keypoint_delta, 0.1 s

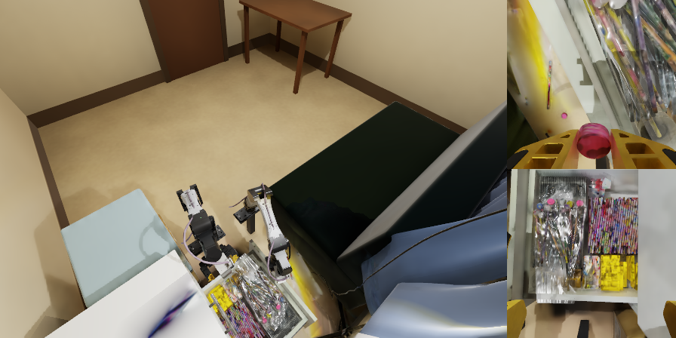R -124 1008 292, 31 88 -37, -77 0 -64, 94. L 117 1260 367, 3 99 -12, -96 0 -29, 20. Camera 1636, 0 78 63, 100 0 0

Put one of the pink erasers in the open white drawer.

R500500500500499500500500500 L485495474514500502490500496
